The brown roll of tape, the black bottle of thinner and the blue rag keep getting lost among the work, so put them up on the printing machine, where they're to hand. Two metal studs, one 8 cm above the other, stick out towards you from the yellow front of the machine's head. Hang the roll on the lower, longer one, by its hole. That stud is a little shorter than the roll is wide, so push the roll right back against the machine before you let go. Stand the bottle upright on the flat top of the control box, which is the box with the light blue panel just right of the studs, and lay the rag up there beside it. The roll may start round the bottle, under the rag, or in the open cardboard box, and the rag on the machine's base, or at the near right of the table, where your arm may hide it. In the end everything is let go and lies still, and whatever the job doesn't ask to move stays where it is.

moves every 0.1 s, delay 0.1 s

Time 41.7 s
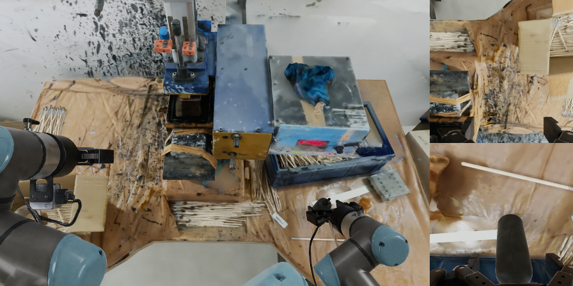C559 R580724330489581557402500481087 L427642331502589546400501502088

R500500500501500500460
R500500500501500500460
hold
R501499500500500500460
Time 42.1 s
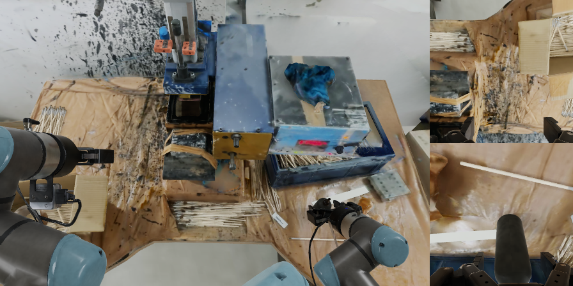C559 R579724330489581558402500480069 L427642331502589546400501502088

R501499500500500500460
R500499500500500500460
R500499500500500500460
R500499500500500500460
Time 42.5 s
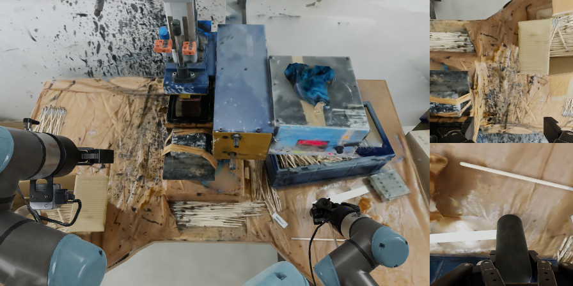C559 R579724330489581558402500480044 L427642331502589546400501502088

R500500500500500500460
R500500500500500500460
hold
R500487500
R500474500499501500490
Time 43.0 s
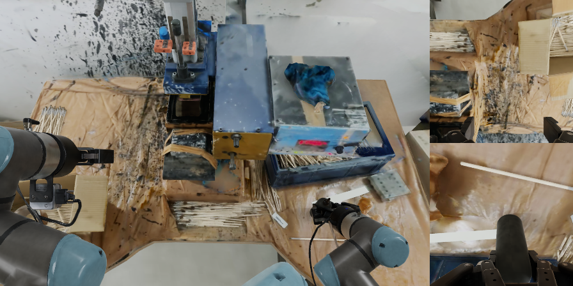C559 R579724330489581558402500480044 L427642331502589546400501502088

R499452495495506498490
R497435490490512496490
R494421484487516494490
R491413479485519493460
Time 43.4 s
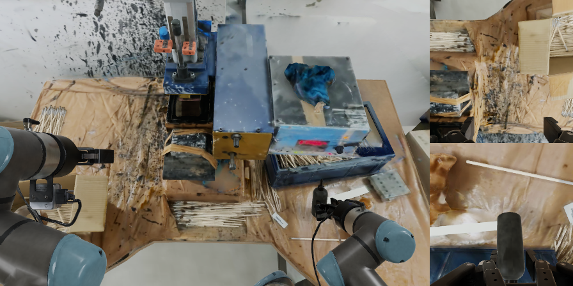C559 R580715329492583555401501485037 L427642331502589546400501502088

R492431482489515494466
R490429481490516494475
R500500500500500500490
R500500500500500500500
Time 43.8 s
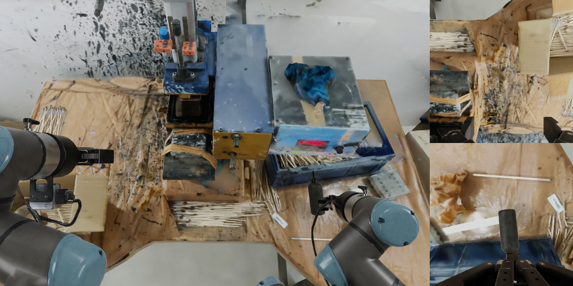C559 R578697325503588547400505498001 L427642331502589546400501502088

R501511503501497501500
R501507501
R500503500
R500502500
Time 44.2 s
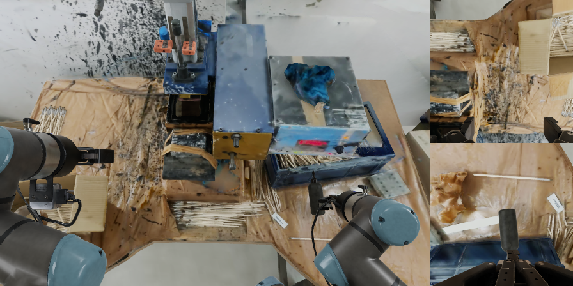C559 R578698325502588547400505497000 L427642331502589546400501502088

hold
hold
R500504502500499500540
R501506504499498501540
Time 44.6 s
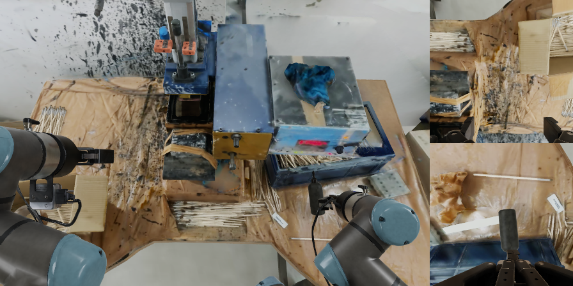C559 R578698325502588547400504496000 L427642331502589546400501502088

R501509507499496501540
R501510508498495501540
R501510509498494501540
R501509509498494501540
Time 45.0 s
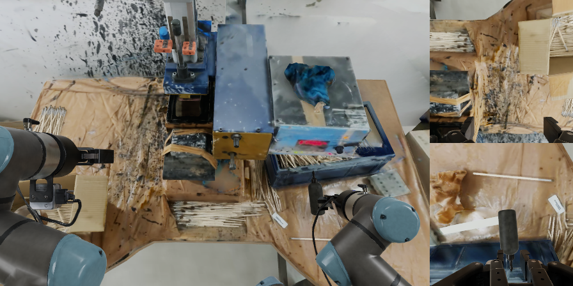C559 R579700326500589546400503494033 L427642331502589546400501502088

R501508508498495501540
R501507508498495501540
R501506507499496501540
R501506507499496501528
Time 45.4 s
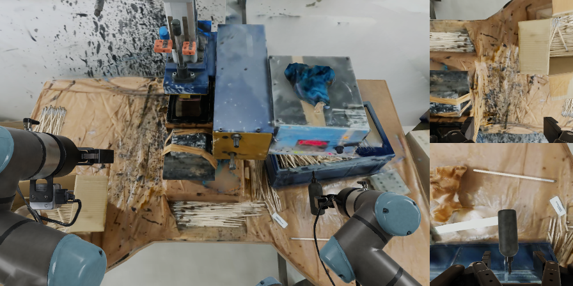C559 R579702328497590544401502489067 L427642331502589546400501502088

R501505506499496501513
R501505506499497500508
R501504505
R500503504499497500500
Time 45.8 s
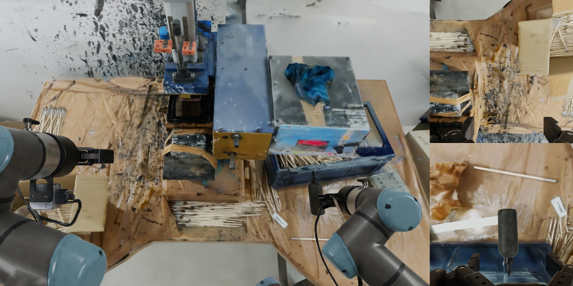C559 R579704330495590543401501486087 L427642331502589546400501502088

R501503504
R500503504
R500503503
R500502503499498500500
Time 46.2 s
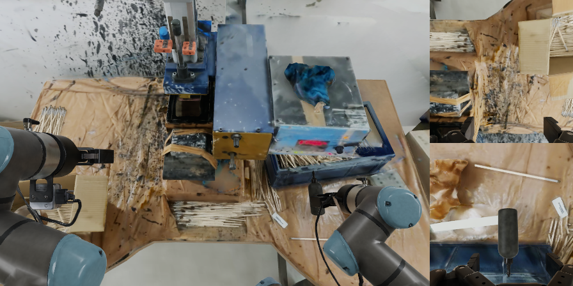C559 R579705330494590542401501485087 L427642331502589546400501502088

R501502503
R501502503
R501502503499498500500
R500502503
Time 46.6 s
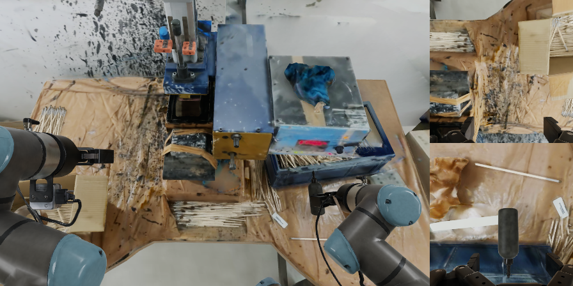C559 R579706331494591542401501483087 L427642331502589546400501502088

R501502504500498501500
R500502504
R501502504500498501500
R501502503
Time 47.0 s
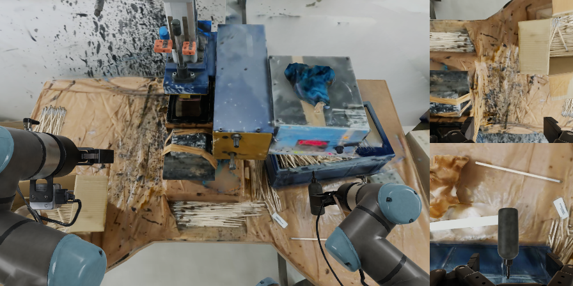C559 R579707332492591541402500482087 L427642331502589546400501502088

R501501502
hold
hold
hold
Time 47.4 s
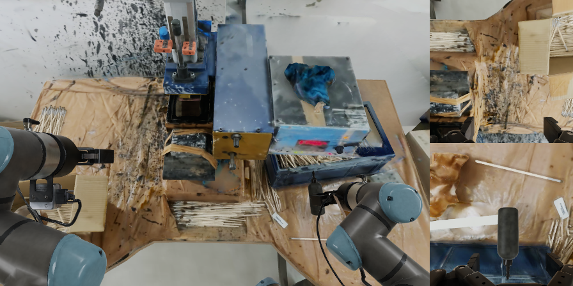C559 R580707332492591541402499481087 L427642331502589546400501502088

hold
R501504504
R502516511
R501533520
R498550527501501500500
R494562530501502500500
R490563528502502501500
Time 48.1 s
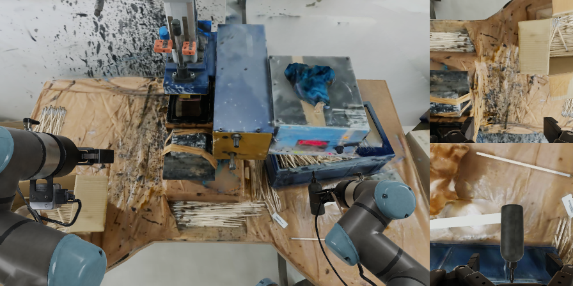C559 R580713337492591542402500481087 L427642331502589546400501502088

R489553522
R491538514
R493523507
R495513503
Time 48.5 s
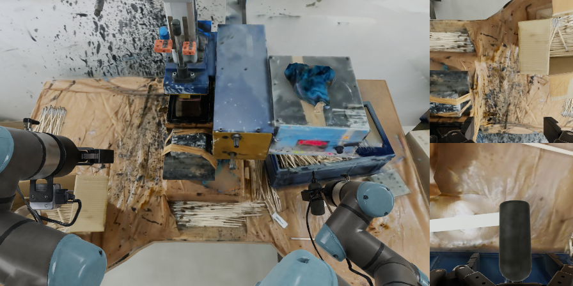C559 R579726343492590543402500483087 L427642331502589546400501502088

R497506501
R497503500
R498502500
R498501499
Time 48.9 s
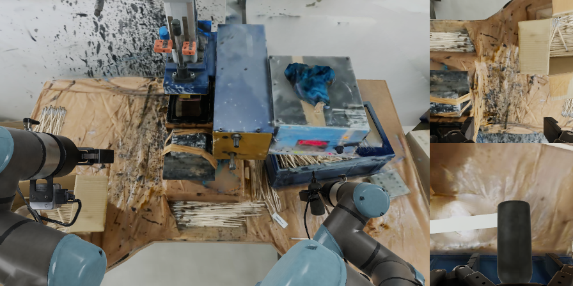C559 R578728343492590543402499483087 L427642331502589546400501502088

hold
hold
hold
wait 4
R501500500500500500460
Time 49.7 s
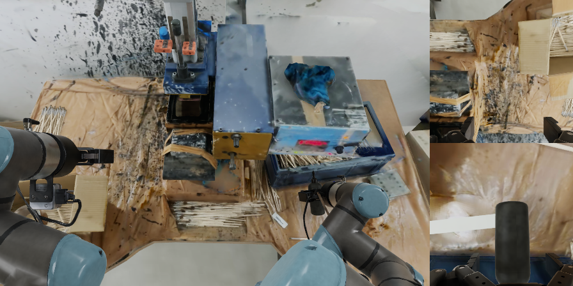C559 R578729343492590543402499483087 L427642331502589546400501502088

R501500500500500500460
R501500501500500500460
hold
R501499501500500500460
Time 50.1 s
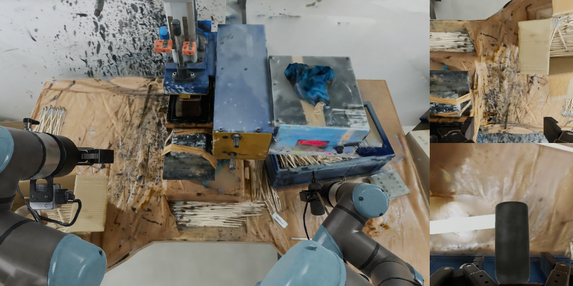C559 R578729343492590543402499482069 L427642331502589546400501502088

R500500500500500500460
R500500500500500500460
R500500500500500500460
R500500500500500500460
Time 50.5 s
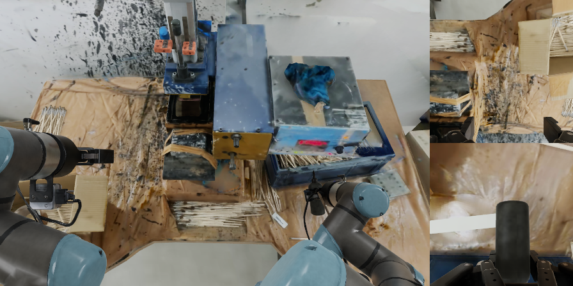C559 R578728343492590543402499483044 L427642331502589546400501502088

R500500500500500500460
R501489492500500500460
R502479485
R499460473503502494490
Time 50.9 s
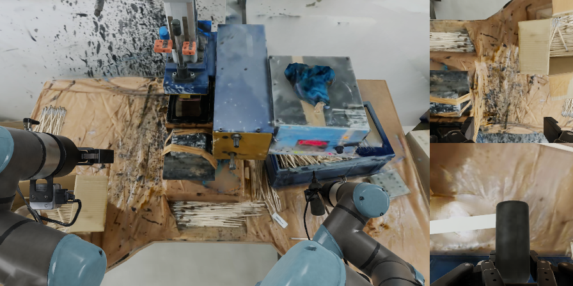C559 R578728343492590543402499483044 L427642331502589546400501502088

R495445463505505489490
R489433457509507483490
R485426454511509480490
R481421455513510478490
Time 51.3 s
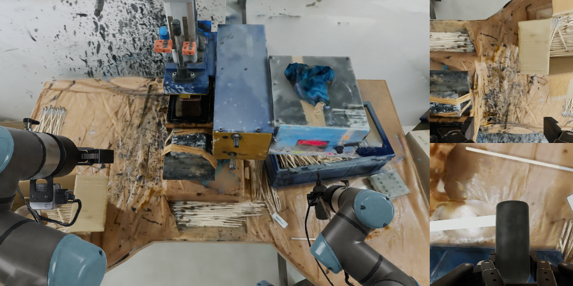C559 R577715335500589546401508486044 L427642331502589546400501502088

R484440466511508483490
R483438468512509484490
R483434470513509485490
R481425470515510484490
